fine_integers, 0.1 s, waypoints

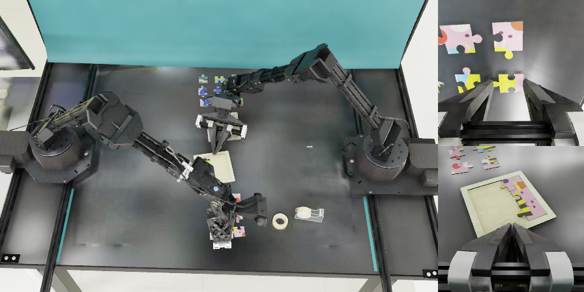R 41 10 15, -89 21 -41, 23 97 1, 0. L -217 -12 13, 1 0 -100, -100 -10 -1, 35. Camera -773 -23 1254, 56 1 -83, 3 -100 0
4098,1025,1491,-2213,-19793,-1558,0,-21730,-1229,1294,-23189,21050,-117,3500

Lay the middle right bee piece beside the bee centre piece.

4297,616,694,-2411,-20018,-1473,0,-21736,-1240,1307,-23096,21057,-77,4220
